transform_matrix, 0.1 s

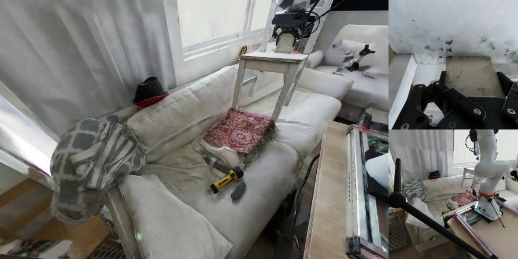R 481 -528 598, -4 -28 -96, 100 -5 -3, 85. Camera 322 482 825, 48 -54 -69, -78 -62 -7
matrix: 0.044 0.998 -0.044 0.481 0.958 -0.055 -0.281 -0.528 -0.283 -0.030 -0.959 0.598; gripper: 0.085

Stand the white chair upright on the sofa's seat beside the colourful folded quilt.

matrix: 0.032 0.998 -0.050 0.481 0.921 -0.049 -0.386 -0.585 -0.388 -0.033 -0.921 0.597; gripper: 0.045
